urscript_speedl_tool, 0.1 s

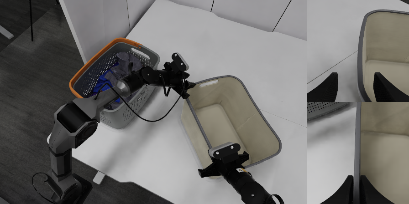R 200 731 240, -24 65 72, 94 -2 34, 6. L 139 692 514, 78 53 33, 39 -1 -92, 41. Camera 942, 0 86 52, 100 0 0

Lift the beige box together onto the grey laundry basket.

speedl(in_tool([0.000, 0.000, 0.000, 0.00, 0.00, 0.00]), a=5) # right
rq_move(255) # right
speedl(in_tool([-0.003, -0.001, 0.009, 0.00, 0.00, 0.00]), a=5) # left
rq_move(154) # left
